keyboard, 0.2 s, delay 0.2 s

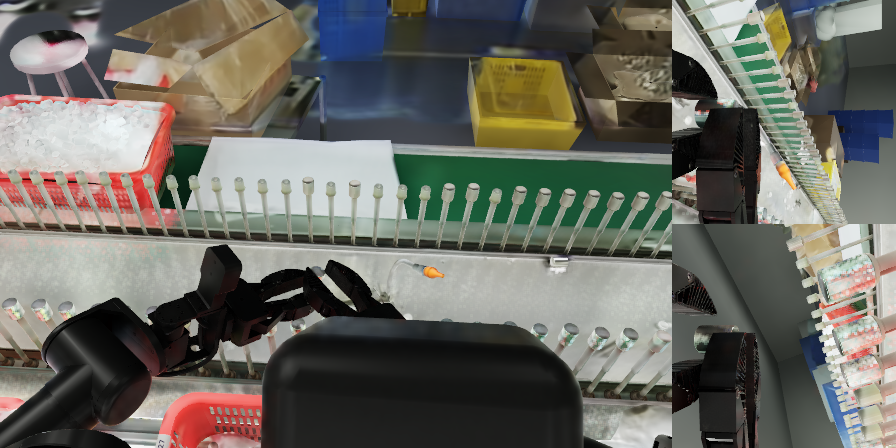R -21 684 506, -60 0 80, -75 -34 -56, 38. L -39 712 499, 75 34 57, 60 0 -80, 25. Camera 1063, 0 75 67, 100 0 0

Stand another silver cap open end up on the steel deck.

R> d1 r1 x22 L> r1 w1 z17
